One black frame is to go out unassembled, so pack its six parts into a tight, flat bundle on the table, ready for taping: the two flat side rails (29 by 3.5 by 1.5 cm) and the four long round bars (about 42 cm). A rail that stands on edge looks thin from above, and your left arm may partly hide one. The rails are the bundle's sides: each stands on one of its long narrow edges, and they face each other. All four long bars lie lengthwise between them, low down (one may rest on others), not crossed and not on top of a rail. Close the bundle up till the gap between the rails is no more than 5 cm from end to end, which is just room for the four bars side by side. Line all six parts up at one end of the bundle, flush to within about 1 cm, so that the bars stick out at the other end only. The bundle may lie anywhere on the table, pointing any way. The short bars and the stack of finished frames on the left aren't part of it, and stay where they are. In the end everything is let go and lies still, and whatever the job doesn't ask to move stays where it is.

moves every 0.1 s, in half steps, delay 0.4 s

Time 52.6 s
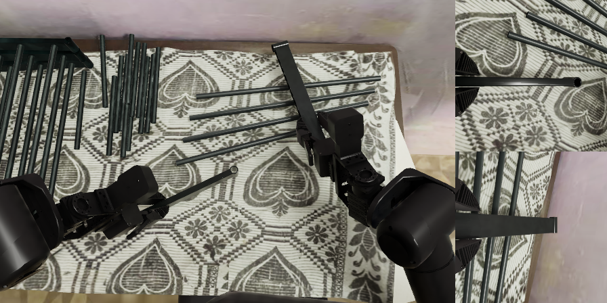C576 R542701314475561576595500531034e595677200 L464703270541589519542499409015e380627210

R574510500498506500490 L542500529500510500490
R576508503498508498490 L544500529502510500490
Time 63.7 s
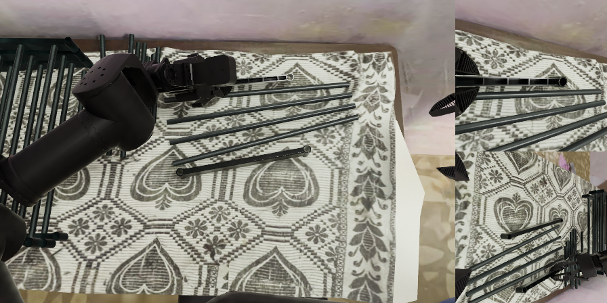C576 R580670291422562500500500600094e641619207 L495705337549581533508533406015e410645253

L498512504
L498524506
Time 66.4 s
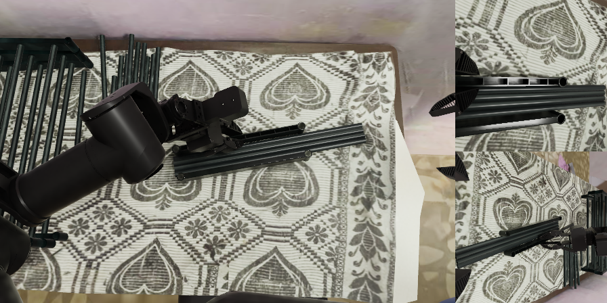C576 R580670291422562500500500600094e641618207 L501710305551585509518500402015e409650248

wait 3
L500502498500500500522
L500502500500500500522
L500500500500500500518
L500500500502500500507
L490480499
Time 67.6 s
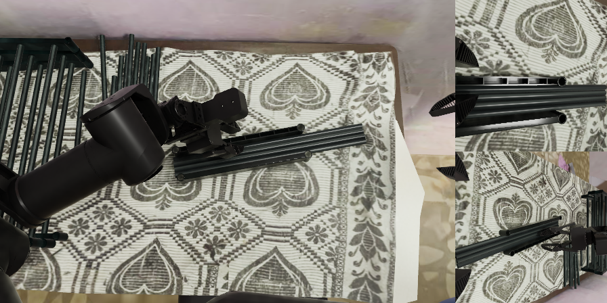C576 R580670291422562500500500600094e641618207 L500710304551585509518499402034e408649248

L432416490502516500523
L428420492504516500535
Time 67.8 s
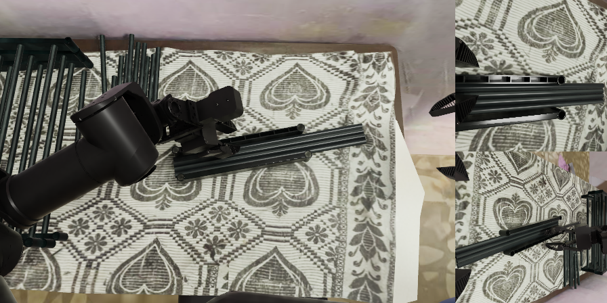C576 R580670291422562500500500600094e641618207 L497704303551586507517498401037e404646247

L428420492504516500525
L444436493502512500526
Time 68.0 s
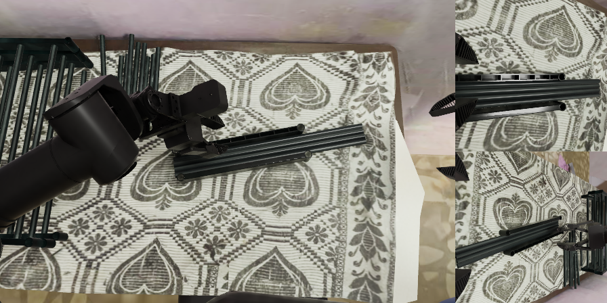C576 R580670291422562500500500600094e641618207 L490695302552585505513498401049e399640245

L458450498504508500516
L480474499502504500509
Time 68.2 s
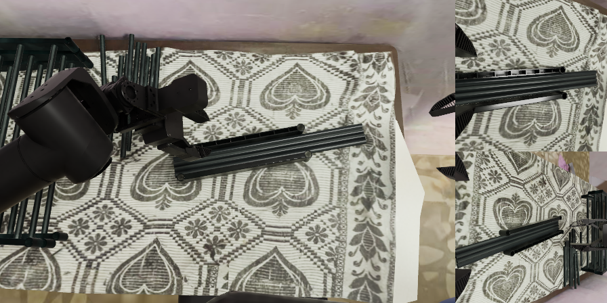C576 R580670291422562500500500600094e641618207 L482687300552585502506499400068e393633242

L494490504
hold
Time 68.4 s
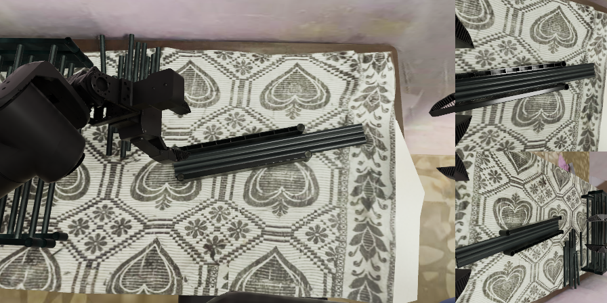C576 R580670291422562500500500600094e641618207 L476680299552585500502499400085e389628238

hold
hold
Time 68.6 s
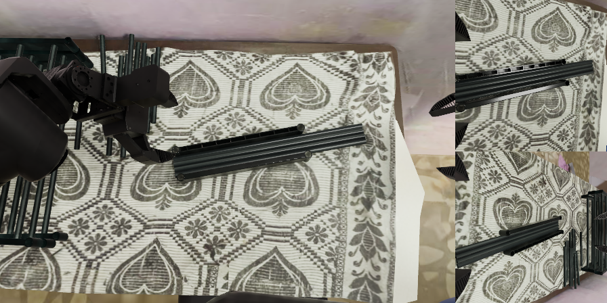C576 R580670291422562500500500600094e641618207 L473677299552586500500500400094e388626237

hold
hold
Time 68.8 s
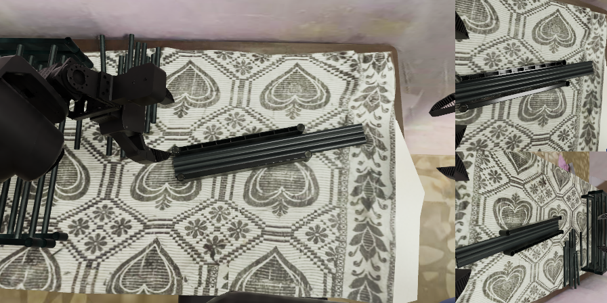C576 R580670291422562500500500600094e641618207 L473677299552586500500500400094e387626237

hold
hold
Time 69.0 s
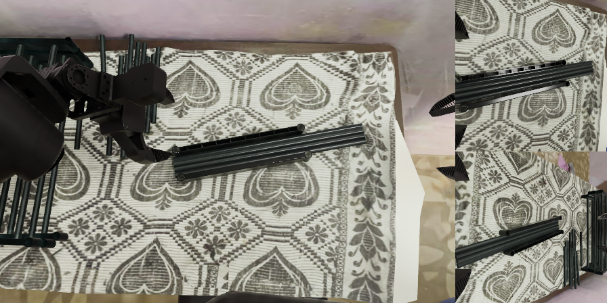C576 R580670291422562500500500600094e641618207 L473677299552586500500500400094e387626237

hold
hold
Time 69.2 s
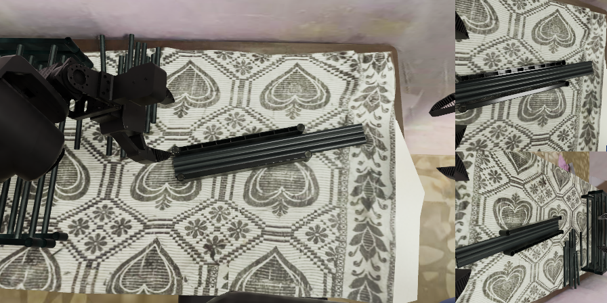C576 R580670291422562500500500600094e641618207 L473676299552585500500500400094e388626237

hold
hold
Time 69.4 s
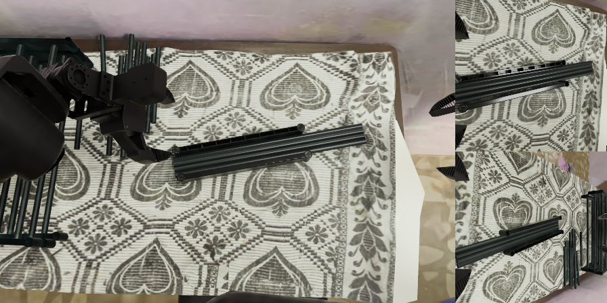C576 R580670291422562500500500600094e641618207 L473676299552585500500500400094e388626237

hold
hold
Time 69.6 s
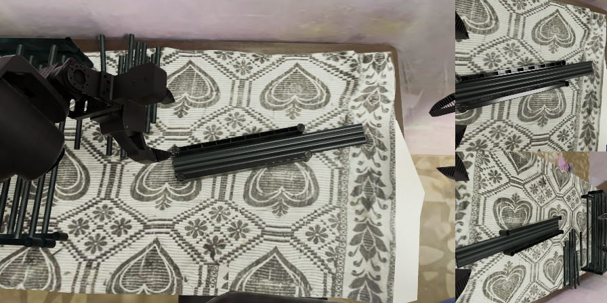C576 R580670291422562500500500600094e641618207 L473676299552585500500500400094e388626237

done
